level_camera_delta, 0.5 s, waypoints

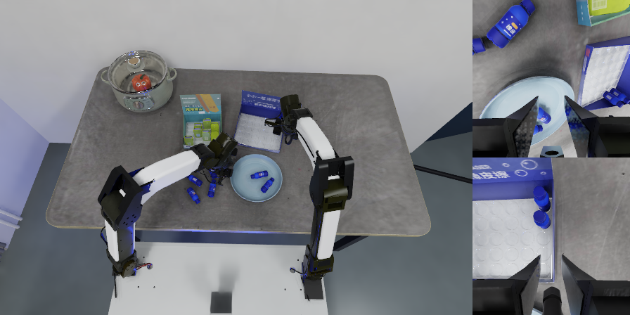R 203 898 590, 2 92 38, 97 8 -24, 24. L 4 894 457, 33 87 37, 21 -44 87, 31. Camera 981, 2 88 47, 100 -2 0

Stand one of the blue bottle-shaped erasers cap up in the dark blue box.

R501511501495499499501 L557513470447449482499
